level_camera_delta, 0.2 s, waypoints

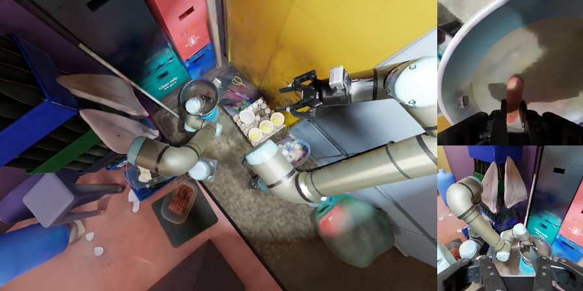R 159 526 207, -82 57 10, 12 1 99, 55. L -180 1110 468, 11 85 51, -98 0 21, 21. Camera 1439, -8 99 11, 100 8 0

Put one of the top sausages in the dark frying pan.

R499499499500500501500 L500499500500500500516
